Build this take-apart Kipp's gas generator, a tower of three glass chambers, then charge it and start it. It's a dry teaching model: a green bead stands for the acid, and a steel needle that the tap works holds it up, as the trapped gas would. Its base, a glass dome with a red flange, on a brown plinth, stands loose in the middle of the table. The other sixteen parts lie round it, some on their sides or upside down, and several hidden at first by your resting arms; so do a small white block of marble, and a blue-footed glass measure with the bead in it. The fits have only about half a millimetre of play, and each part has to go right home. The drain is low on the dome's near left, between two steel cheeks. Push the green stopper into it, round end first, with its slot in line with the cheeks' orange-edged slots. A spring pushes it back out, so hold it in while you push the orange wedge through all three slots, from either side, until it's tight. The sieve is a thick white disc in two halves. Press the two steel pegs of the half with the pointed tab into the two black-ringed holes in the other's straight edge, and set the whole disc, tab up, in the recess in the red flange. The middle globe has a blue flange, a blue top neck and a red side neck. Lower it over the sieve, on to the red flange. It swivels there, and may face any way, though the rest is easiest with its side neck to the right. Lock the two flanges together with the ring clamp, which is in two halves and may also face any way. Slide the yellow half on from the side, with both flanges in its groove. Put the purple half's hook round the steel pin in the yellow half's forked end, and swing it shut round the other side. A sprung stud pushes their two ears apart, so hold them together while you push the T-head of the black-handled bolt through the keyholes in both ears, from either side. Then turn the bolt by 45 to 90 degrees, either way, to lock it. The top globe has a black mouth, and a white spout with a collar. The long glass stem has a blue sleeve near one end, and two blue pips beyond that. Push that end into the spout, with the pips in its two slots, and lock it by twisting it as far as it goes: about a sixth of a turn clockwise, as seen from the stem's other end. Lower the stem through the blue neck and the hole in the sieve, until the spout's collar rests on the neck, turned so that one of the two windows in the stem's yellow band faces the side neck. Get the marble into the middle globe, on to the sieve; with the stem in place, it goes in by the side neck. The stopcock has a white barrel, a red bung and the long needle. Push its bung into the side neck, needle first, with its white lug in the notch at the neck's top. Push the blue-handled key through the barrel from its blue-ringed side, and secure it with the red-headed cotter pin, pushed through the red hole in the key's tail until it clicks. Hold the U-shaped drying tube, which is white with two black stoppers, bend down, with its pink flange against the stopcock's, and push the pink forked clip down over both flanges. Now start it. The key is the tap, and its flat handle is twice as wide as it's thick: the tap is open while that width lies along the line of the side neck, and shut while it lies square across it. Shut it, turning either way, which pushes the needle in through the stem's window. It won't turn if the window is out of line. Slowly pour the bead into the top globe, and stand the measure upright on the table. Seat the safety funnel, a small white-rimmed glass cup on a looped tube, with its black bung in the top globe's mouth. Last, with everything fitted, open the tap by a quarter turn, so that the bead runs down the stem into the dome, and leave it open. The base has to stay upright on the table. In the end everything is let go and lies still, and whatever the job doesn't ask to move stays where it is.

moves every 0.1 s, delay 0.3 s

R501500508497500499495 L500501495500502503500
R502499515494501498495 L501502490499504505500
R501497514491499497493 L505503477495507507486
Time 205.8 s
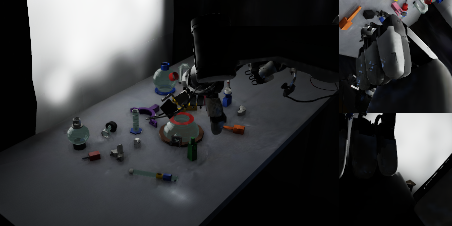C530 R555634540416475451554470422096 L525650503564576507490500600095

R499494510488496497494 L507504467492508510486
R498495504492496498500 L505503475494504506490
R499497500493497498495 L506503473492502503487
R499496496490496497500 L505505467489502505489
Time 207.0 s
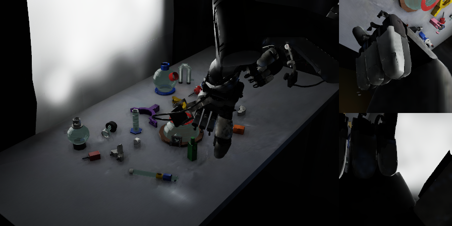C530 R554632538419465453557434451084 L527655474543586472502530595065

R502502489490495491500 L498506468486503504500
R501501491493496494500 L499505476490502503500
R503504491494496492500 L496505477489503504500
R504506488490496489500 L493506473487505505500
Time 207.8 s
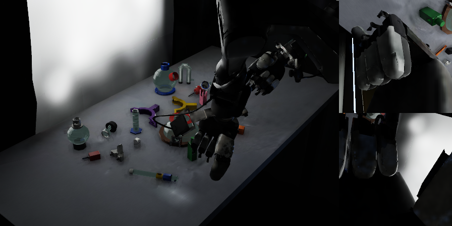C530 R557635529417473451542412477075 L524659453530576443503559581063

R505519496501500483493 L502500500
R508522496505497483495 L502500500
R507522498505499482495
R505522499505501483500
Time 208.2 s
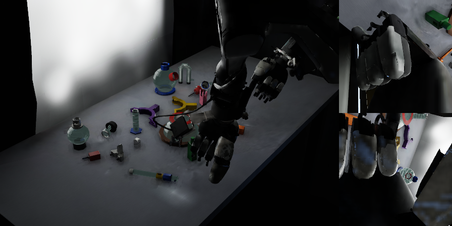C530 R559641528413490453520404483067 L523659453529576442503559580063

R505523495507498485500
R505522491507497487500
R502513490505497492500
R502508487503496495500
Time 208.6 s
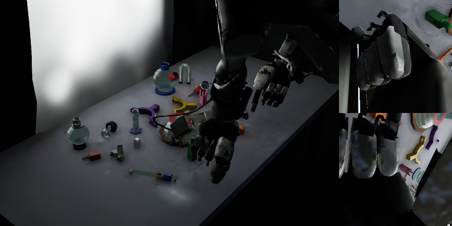C530 R562651528413515453497403475063 L524659453529576442503559580063

R503507486501496496500
R504506485500495497500
R503505487500496498500
R502504489501497498500
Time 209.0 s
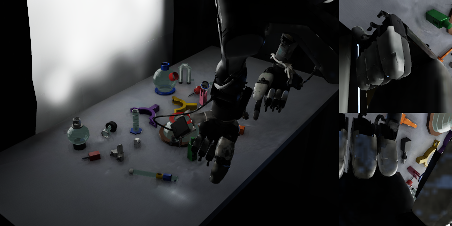C530 R563656526417526451488406469063 L524659453529576442503559580063

R502504490501497498500
R502503490500497498500
R502504490500497498500
R502503492
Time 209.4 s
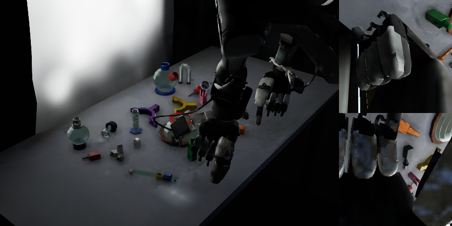C530 R564658523420530448486407467063 L524659453529576442503559580063

R501501494
R501500497
R500500497
R500500498
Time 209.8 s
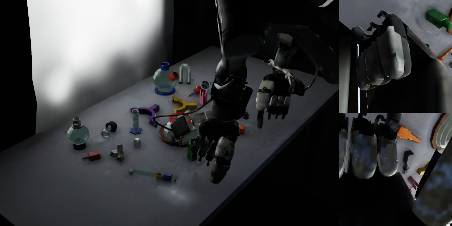C530 R564659521422531446486407466063 L524659453529576442503559580063

R500500498
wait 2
R500500501502497501500 L499494504501501501500
R500500503504494501500 L497488508503502502500
R500500505507489502500 L495486514506507504500
R498499506509486504500 L493486516508512505500
R497498508509485504500 L494491515508513505500
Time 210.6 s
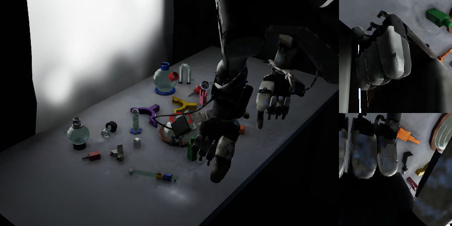C530 R565659520424532444488408464063 L524657454528577443505558581063

R497497509509485504500 L494494514508513506500
R496497510510486504500 L494496513507514506500
R497497510510486504500 L496498512507514506500
R498496510510485503500 L494498512507513507500
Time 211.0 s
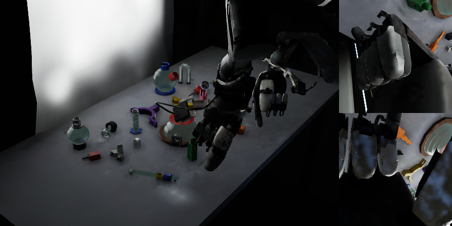C530 R565658522436537432501413452063 L521653461510585448517550585063

R498495510509485503500 L495498512507513507500
R497495511509486503500 L495498513507513507500
R497495511509486503500 L495497512508512508500
R499494510510485502500 L494497512508512509500
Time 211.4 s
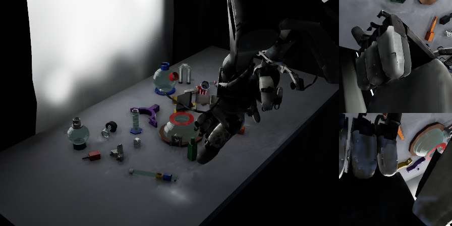C530 R566657525451544425517420442063 L519652466492590456529544585063

R499493510509485502500 L494497511508511509500
R499493510509485502500 L496498511507511508500
R499493510509485502500 L497498511508511509500
R500492512509485502500 L498500510508510509500
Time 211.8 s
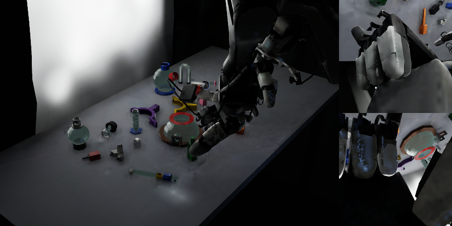C530 R566656530467554422532429438063 L516650472474592470539538584063

R501492513509485502500 L499503508508509509500
R501492512508485502500 L501509507507509508500
R501492511508485501500 L504515506507508507500
R501492511508486501500 L504513503504504503500
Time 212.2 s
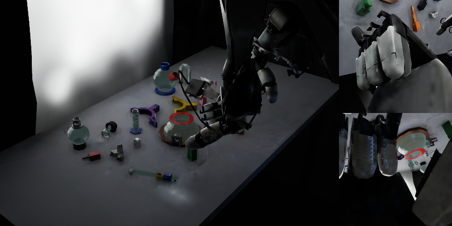C530 R567653534484563424548438438063 L515649477456589487547535581063

R501492510508485501500 L504509500
R501492510508485501500 L501503500
R500492511508485502500
R500492511508484501500 L498500500
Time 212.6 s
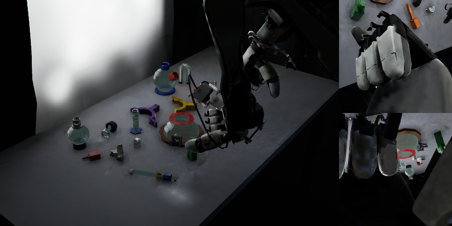C530 R568651538501572431563445444063 L517653478451587495551533580063

R500492511508485501500 L498500500
R498492511507485501500
R498493511507484501500
R497494510507486501500
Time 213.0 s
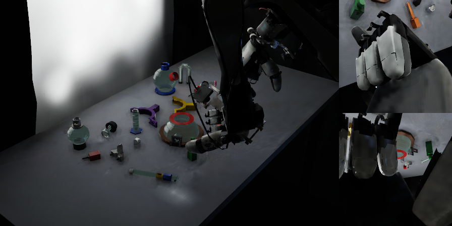C530 R569648543516580442574452454063 L516652479451587495551533580063

R498495509506489501500
R498496507505491501500
R498496506504492501500
R498496506504492501500
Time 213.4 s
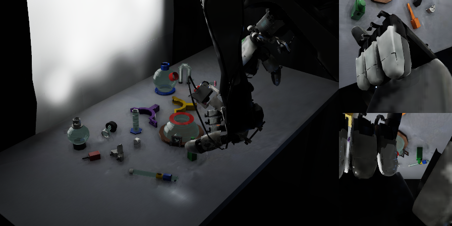C530 R568646548527586456583456466063 L516652479450587495550533580063

R498496506504492501500
R498497505504493501500
R498498503502496501500
hold
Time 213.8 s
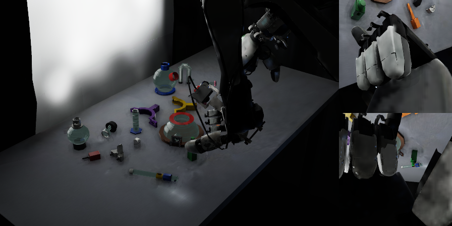C530 R568645550531588465587459474063 L516652479450587495550533580063

hold
hold
hold
R498498505504494500500
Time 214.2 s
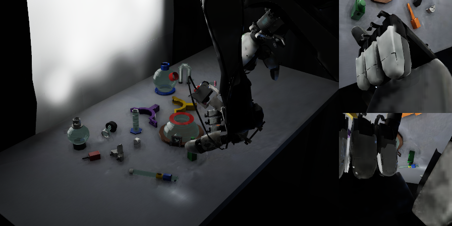C530 R567644551532589468588460476063 L516652479450587495550533580063

R496496510507487500500
R494495511508485501500
R492496510508485502500
R493497511509485501500
R493498511510486500500
R492497512510486500500
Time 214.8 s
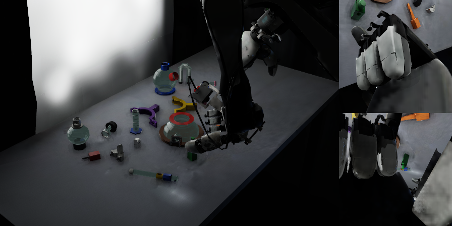C530 R565643556536592486592463490063 L516652479450587495550533580063

R490497512510485501500
R489497510510486501500
R488498509510486500500
R488498509511485500500
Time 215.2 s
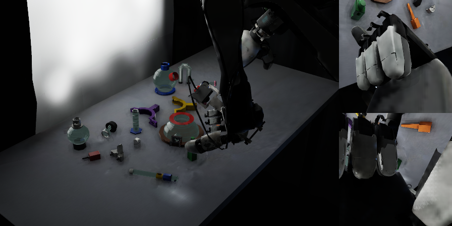C530 R561641561535593508593464505063 L516652479450587495550533580063

R487499509510485501500
R487499510511486501500
R487499510511487500500
R487499509512487500500
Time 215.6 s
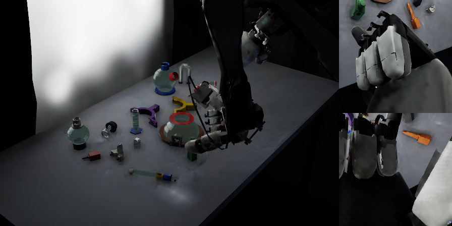C530 R556639565530591530591463520063 L516652479450587495550533580063

R486499508511487500500
R486500508512486500500
R486500508512487500500
R487501506512487499500
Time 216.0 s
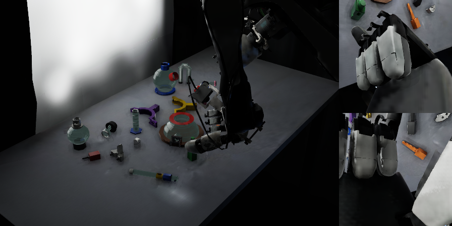C530 R551637569522584550586459530063 L516652479450587495550533580063

R486502506512487499500
R486502504512487500500
R487503504512487500500
R487504503512487499500
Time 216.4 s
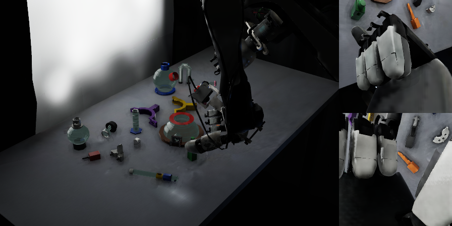C530 R545636572510573567579453539063 L516652479450587495550533580063

R487505502512487498500
R487505501513487499500
R488506500512487499500
R489508498512487498500
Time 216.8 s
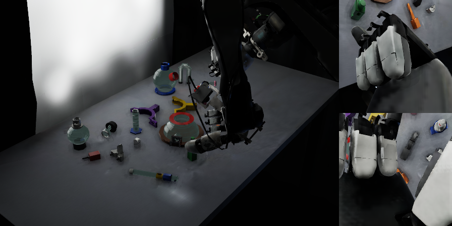C530 R539636573496560580571445544063 L516652479450587495550533580063

R489509498512487498500
R489509497513487498500
R490511496512487498500
R492512494511487498500
